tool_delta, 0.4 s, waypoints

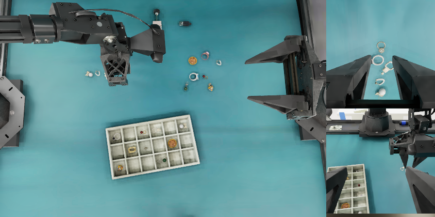R 169 521 161, -100 9 -1, -1 0 100, 64. L -114 736 265, 0 100 0, 7 0 -100, 24. Camera 794, 0 98 20, 100 0 0

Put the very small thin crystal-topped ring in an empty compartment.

R500500500500500500500 L494496515500498500501
